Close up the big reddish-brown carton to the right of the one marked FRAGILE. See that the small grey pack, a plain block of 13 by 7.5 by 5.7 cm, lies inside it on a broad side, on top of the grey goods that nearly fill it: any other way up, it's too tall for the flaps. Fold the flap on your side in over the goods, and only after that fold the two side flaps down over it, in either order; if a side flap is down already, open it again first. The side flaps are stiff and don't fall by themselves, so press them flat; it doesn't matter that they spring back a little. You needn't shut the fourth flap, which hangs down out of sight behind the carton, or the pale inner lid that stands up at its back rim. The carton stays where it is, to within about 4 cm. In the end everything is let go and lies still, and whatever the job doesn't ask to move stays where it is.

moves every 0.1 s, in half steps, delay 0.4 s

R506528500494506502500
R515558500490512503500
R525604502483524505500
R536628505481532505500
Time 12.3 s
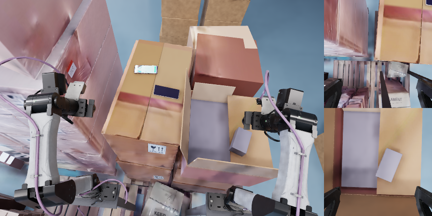C559 R594664332504590544600501491090 L417664347503589546600501492090

R543642514479540506500
R547648521480542503500
R544646526482542503500
R540638527484542502500
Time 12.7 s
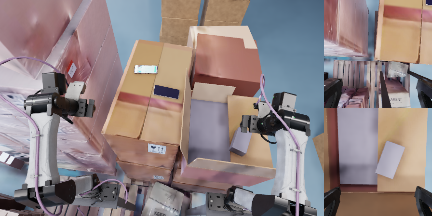C559 R595676331503593536599502485090 L417664347503589546600501492090

R532606529490536501500
R526580528494530500500
R518540520501520498500
R511516512503512497500
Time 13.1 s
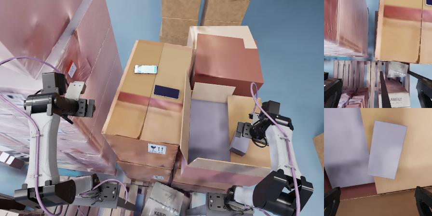C559 R600702331505598518594502467090 L417664347503589546600501492090

R507504504501508498500
R506502500
R503502497
R503502497
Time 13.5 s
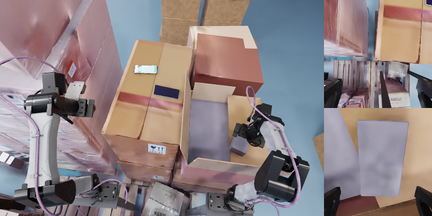C559 R603714334506599513590500456090 L417664347503589546600501492090

R503502497
R501502498
R501502498
hold
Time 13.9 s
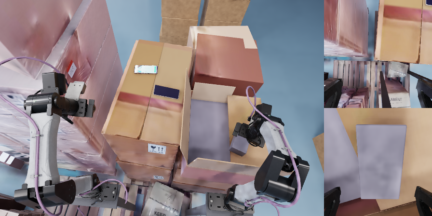C559 R604714335507599514589500454090 L417664347503589546600501492090

hold
hold
hold
R503524503
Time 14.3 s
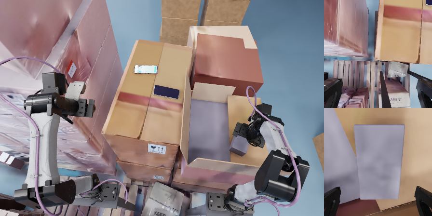C559 R604714335507599513588500453090 L417664347503589546600501492090

R506550509
R509576512
R508590516
R510580522506498498500
R511568526509498496500
R508538525511498495475
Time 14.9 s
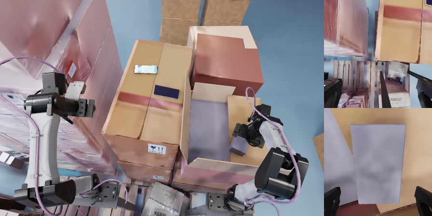C559 R605719335507599511588499453090 L417664347503589546600501492090

R507516521509498496475
R504502515508496498487
R506502515507496496494
R506502515507498496495
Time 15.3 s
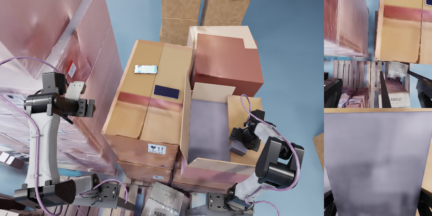C559 R605732335506599509588499452084 L417664347503589546600501492090

R504502515507498496495
R505502513507498496505
R505490513508498498500
R504476514508498498500
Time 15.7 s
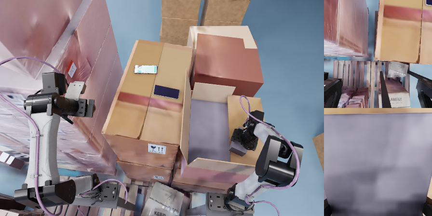C559 R605733336506599510588499452070 L417664347503589546600501492090

R500456515508498498500
R494438516506498498500
R495438514506498498500
R497444513508498498500
R495456505506498498500
R492464502
R492466502
R492466502
R495470503
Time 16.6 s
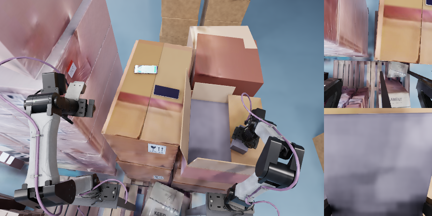C559 R606730337507599512588499452070 L417664347503589546600501492090

R498478507
R499490504
hold
hold
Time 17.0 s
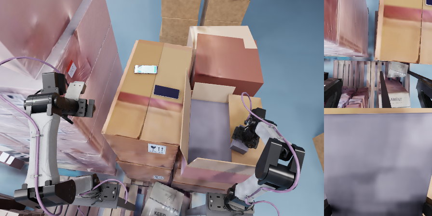C559 R605727337507599512588499453070 L417664347503589546600501492090

hold
hold
hold
R472492503500494500500
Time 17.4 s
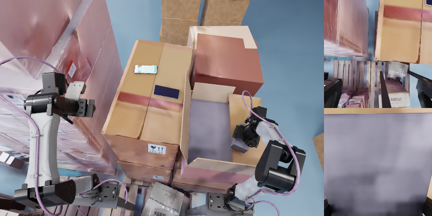C559 R605725338507599513588500453070 L417664347503589546600501492090

R444482506498488501500
R399476508496478501500
R372472508496472501500
R359484508496472501500
R359496506494472502500
R379530503492476500500
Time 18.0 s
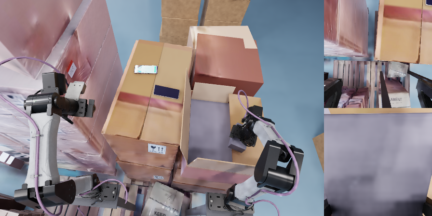C559 R599724339506599512591499458070 L417664347503589546600501492090

R393562503492480500500
R430612502491490498500
R455644501493498498500
R485642498
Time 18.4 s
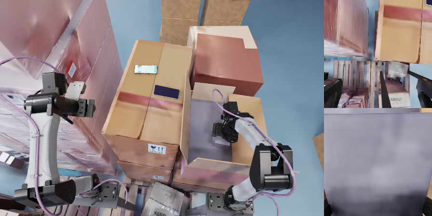C559 R574721341503599513598500478070 L417664347503589546600501492090

R498626501
R504588507506504498500
R503564512508502500500
R505546505
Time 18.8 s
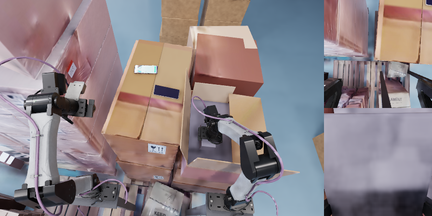C559 R561736341502600508599500488070 L417664347503589546600501492090

R507542496
R509536487497502497521
R510532481495502495521
R511528479493502496513
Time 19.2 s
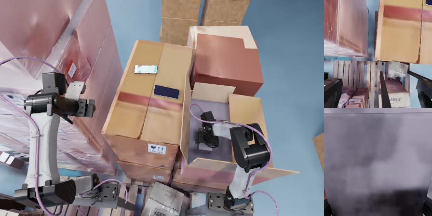C559 R560748342501599510599500486070 L417664347503589546600501492090

R511528472491502496500
R511530470488500495500
R513530470488500495500
R511528470488500495500
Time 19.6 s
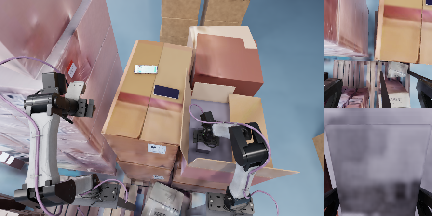C559 R560749345500599514599502486089 L417664347503589546600501492090

R510520475491500496500
R505510486
R503502495
hold
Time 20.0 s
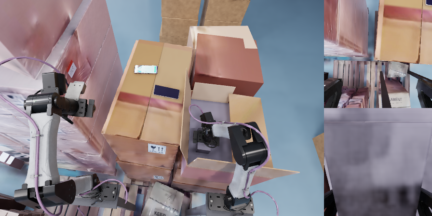C559 R561751344501599513599500486089 L417664347503589546600501492090

hold
R499472498
R498442499
R508412500499498490500
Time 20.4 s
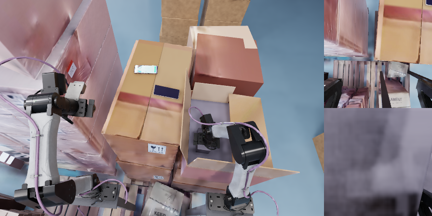C559 R561752341503599510599499486089 L417664347503589546600501492090

R520384505503498481500
R538398503502498458500
R556422492497498439500
R569448480493500425500
R577456478491500420500
R599462476492502415500
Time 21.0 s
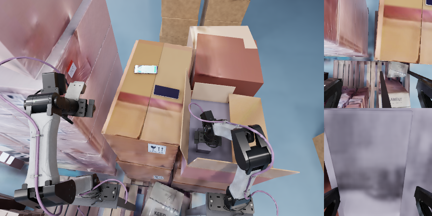C559 R562743342507599510599494487089 L417664347503589546600501492090

R616464478496500412500
R631470478497500416500
R635478479498498422500
R627490481498500443500
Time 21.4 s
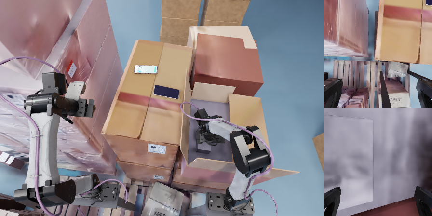C559 R569736340539592508592462491089 L417664347503589546600501492090

R617496490501498465500
R598490503505496480500
R581484510508494490500
R557452522511492493500
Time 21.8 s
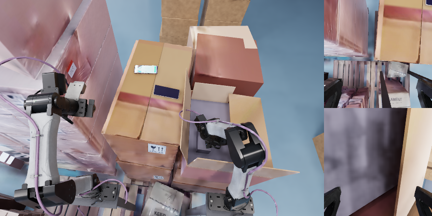C559 R585736335569572505572431493089 L417664347503589546600501492090

R540428527511492495500
R527406524509492496500
R524398514505494497500
R538380504501496498500
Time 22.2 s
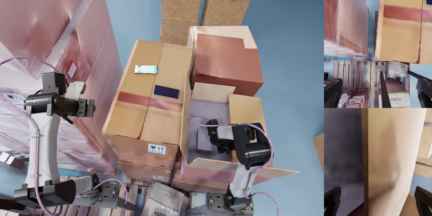C559 R601738331576565501565424494089 L417664347503589546600501492090

R549364500500498500500
R571358494500498508500
R582362489498496517500
R595378486496494526500
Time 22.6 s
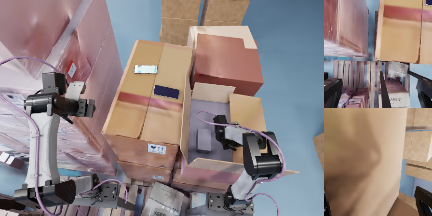C559 R605727334576565506566425492089 L417664347503589546600501492090

R601394484495490530500
R608414486496486534500
R610428488499482535500
R617446490503480536500
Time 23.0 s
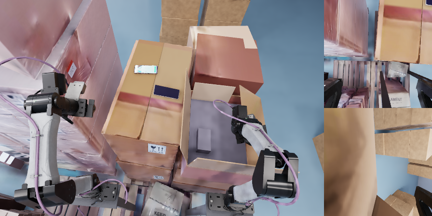C559 R618707333573568505568428487089 L417664347503589546600501492090

R619466496503480536500
R622492499504478538500
R622506499506480538500
R612518502507480535500
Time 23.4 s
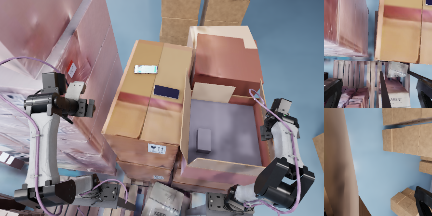C559 R639693329562578504578439483089 L417664347503589546600501492090

R602526502509482533500
R568520507508482525500
R541510508509484518500
R500472508509486510500
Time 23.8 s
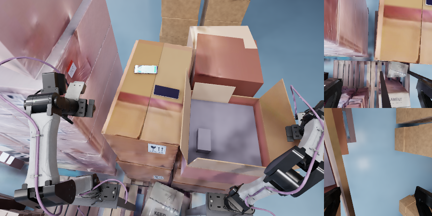C559 R662692326546589505588455483089 L417664347503589546600501492090

R477438506507490504500
R446404491507496502500
R423376473509502502500
R395382436513510501474
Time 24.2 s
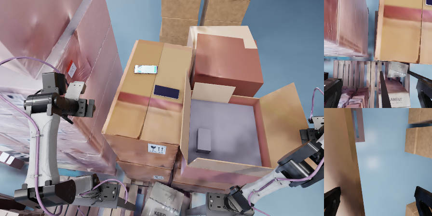C559 R675697324534594507593467486089 L417664347503589546600501492090

R381394407518520499474
R374434380519526503460
R382466372520530507472
R393484373520532507460
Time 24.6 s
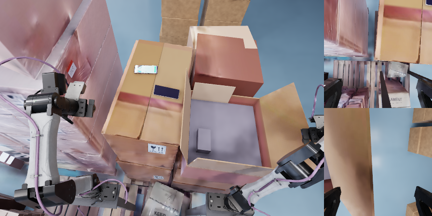C559 R670689322532595507594470487084 L417664347503589546600501492090

R394488379520530507472
R394486385520528505476
R390486386521526503489
R397510413519520503500
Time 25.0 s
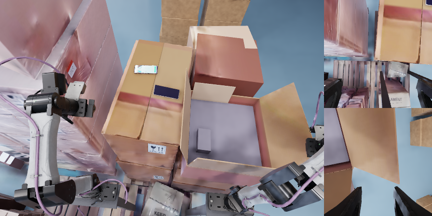C559 R651679302532594508592471473032 L417664347503589546600501492090

R401534439518514506500
R424570495516510506500
R446592531518510506500
R471582549516508500500
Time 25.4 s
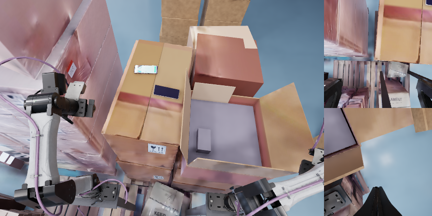C559 R635678279533594507584475452000 L417664347503589546600501492090

R494558547514508492500
R513520534513510486500
R520498520511508485500
R519486510509508487500
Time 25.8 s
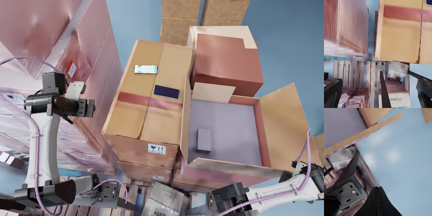C559 R621692275526596508582483446000 L417664347503589546600501492090

R515486509508504490500
R508488508506504490500
R508488506506502492500
R505490505504502493500
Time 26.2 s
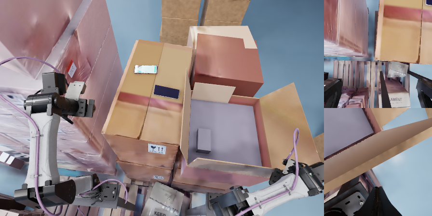C559 R620698279526596510581484444000 L417664347503589546600501492090

R503494503
R501496504
hold
hold
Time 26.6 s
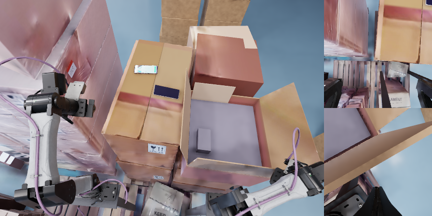C559 R621697280530595511579482442000 L417664347503589546600501492090

hold
R503492528502498499500
R505488552504496501500
R514486593508496500500
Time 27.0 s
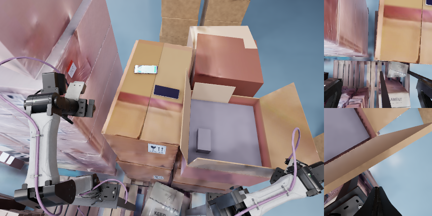C559 R622697280531594512579481441000 L417664347503589546600501492090

R524484618510502497500
R531498637514506496500
R535512644515510496500
R538534639517512494500
R541546640519512493500
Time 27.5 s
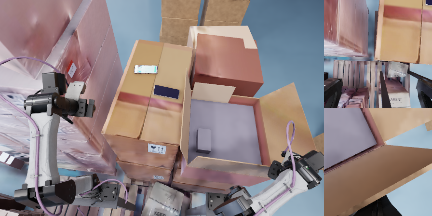C559 R621696290529594516583483447000 L417664347503589546600501492090

R539568634519512493500
R538584629519510493500
R534602609519508493500
R530614593519506495500
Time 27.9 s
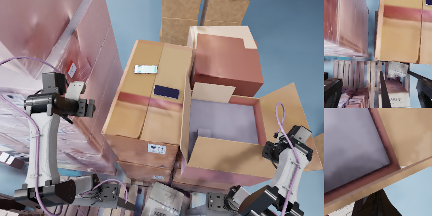C559 R623702312525595519585488449000 L417664347503589546600501492090

R526602570517506495500
R523586558517504495500
R520556544517502494500
R515540533515500494500
